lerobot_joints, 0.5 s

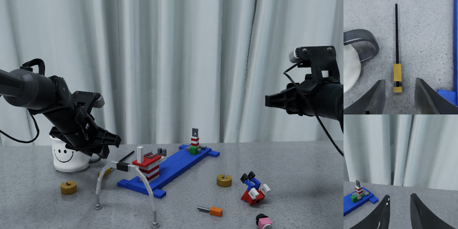R joints 9 73 -49 7 -13 -7, 417 -228 214, 98 13 -15, 14 -99 2, 20. L joints -10 103 -81 -18 30 25, 486 173 73, 63 -26 -73, -39 -92 -1, 31. Camera -287 31 369, 96 -3 -27, -3 -100 0
{"right_j1.pos": 8.9, "right_j2.pos": 73.3, "right_j3.pos": -48.9, "right_j4.pos": 6.6, "right_j5.pos": -13.0, "right_j6.pos": -6.9, "right_grip.pos": 20, "left_j1.pos": -10.1, "left_j2.pos": 103.2, "left_j3.pos": -80.7, "left_j4.pos": -18.1, "left_j5.pos": 29.7, "left_j6.pos": 25.0, "left_grip.pos": 31}

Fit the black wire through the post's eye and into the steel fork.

{"right_j1.pos": 8.9, "right_j2.pos": 73.3, "right_j3.pos": -48.9, "right_j4.pos": 6.6, "right_j5.pos": -13.0, "right_j6.pos": -6.9, "right_grip.pos": 19, "left_j1.pos": -9.8, "left_j2.pos": 104.6, "left_j3.pos": -80.5, "left_j4.pos": -18.5, "left_j5.pos": 29.5, "left_j6.pos": 25.1, "left_grip.pos": 32}
